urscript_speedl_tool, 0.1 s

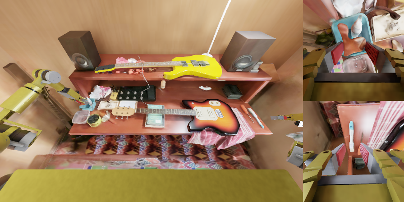R 875 619 385, 0 87 50, -100 0 1, 37. L -567 654 553, 6 96 26, 98 0 -22, 52. Base. Head 0 49. Camera 752, 0 75 66, 100 0 0

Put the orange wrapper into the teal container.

speedl(in_tool([0.000, 0.000, 0.000, 0.00, 0.00, 0.00]), a=5) # right
rq_move(137) # right
speedl(in_tool([-0.001, 0.011, 0.110, 0.14, -0.02, -0.25]), a=5) # left
rq_move(106) # left
set_base([0.000, 0.000, 0.00])
set_head([0.00, 0.00])
